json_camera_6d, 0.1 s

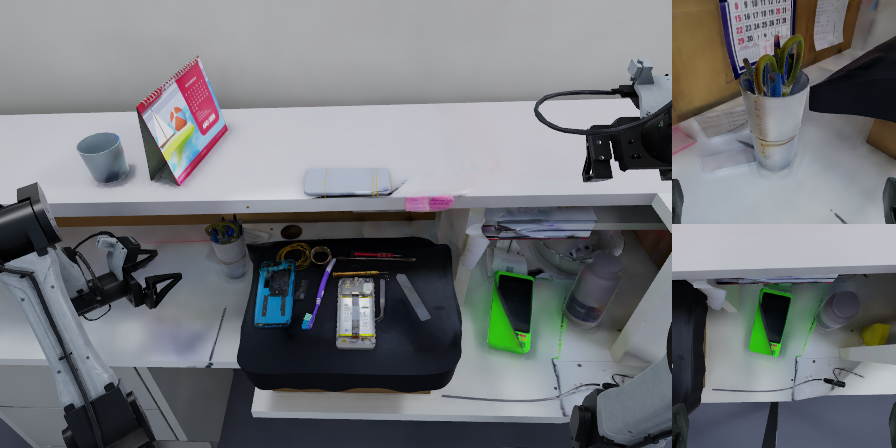R 386 -68 630, 6 30 95, 100 -1 -6, 98. L -360 87 988, 70 -33 63, 71 43 -56, 98. Camera 872, -3 -74 -67
{"right": {"position": [0.386, -0.068, 0.630], "rotation": [0.012, -0.952, 0.304, 0.998, -0.008, -0.064], "gripper": 0.098}, "left": {"position": [-0.360, 0.087, 0.988], "rotation": [0.087, -0.838, -0.539, 0.707, 0.433, -0.559], "gripper": 0.098}}

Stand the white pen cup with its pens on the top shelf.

{"right": {"position": [0.386, -0.069, 0.630], "rotation": [0.013, -0.953, 0.303, 0.998, -0.007, -0.064], "gripper": 0.098}, "left": {"position": [-0.350, 0.072, 1.020], "rotation": [0.082, -0.819, -0.568, 0.643, 0.479, -0.597], "gripper": 0.098}}
